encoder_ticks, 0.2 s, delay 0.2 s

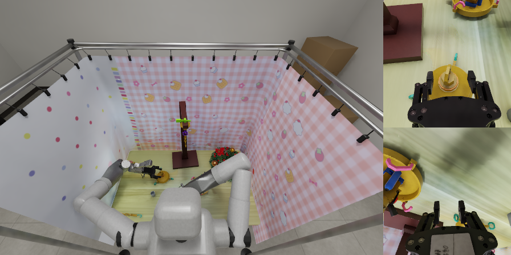R joints 116 11 -120 -126 -16 -7 59, 275 -1 102, 31 5 -95, -55 82 -13, 30. L joints -80 61 109 -75 -61 -19 -61, 433 206 95, 8 -87 -49, -100 -7 -4, 55. Camera -113 -31 1173, 69 0 -72, 0 -100 1
3373,2169,681,617,1865,1967,2715,30,1143,2740,3288,1199,1349,1835,1349,55

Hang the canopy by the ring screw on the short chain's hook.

3373,2169,681,617,1865,1967,2715,31,1158,2716,3291,1257,1334,1822,1311,56
